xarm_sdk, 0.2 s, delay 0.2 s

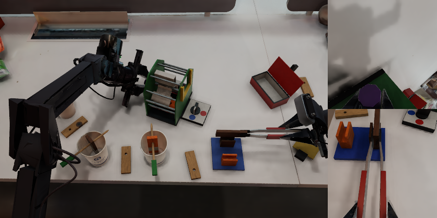R 380 -272 70, 2 80 -59, 100 -1 1, 26. L 570 96 42, 36 -59 -72, 74 -29 61, 18. Camera 8 8 711, 57 5 -82, 4 -100 -4
right.set_servo_cartesian([380.1, -271.9, 69.9, 178.6, -53.6, 90.6])
right.set_gripper_position(250)
left.set_servo_cartesian([569.6, 95.8, 41.7, 139.7, 19.4, 52.7])
left.set_gripper_position(178)

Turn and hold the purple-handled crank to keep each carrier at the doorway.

right.set_servo_cartesian([375.2, -271.2, 69.4, 181.1, -54.5, 88.5])
right.set_gripper_position(123)
left.set_servo_cartesian([569.4, 95.9, 41.6, 139.8, 19.5, 52.7])
left.set_gripper_position(89)
